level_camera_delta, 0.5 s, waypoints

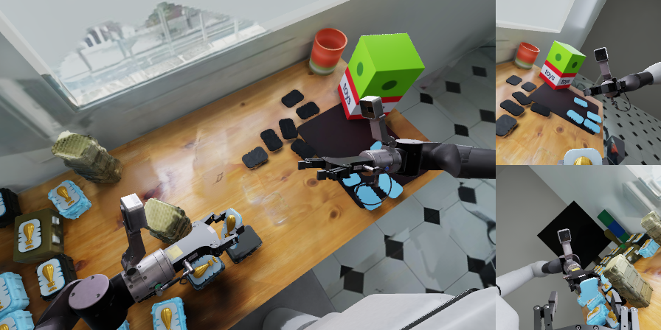R 143 514 237, -95 -22 -22, -31 72 62, 69. L -31 555 132, 78 23 58, 61 -49 -63, 49. Camera 772, 1 90 43, 100 -1 0

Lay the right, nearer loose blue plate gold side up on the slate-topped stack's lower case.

R501501500500500500501 L525577498488523563479
